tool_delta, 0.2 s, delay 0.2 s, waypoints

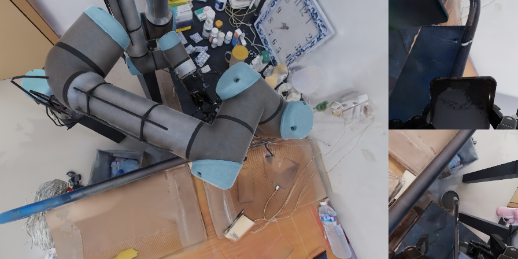R 110 582 176, -37 90 24, -76 -44 48, 87. L 119 656 245, 55 42 -72, 37 -90 -24, 79. Camera 1041, 8 96 25, 100 -8 0

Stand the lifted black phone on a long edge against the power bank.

R499499504500500500496 L499501499500500500460
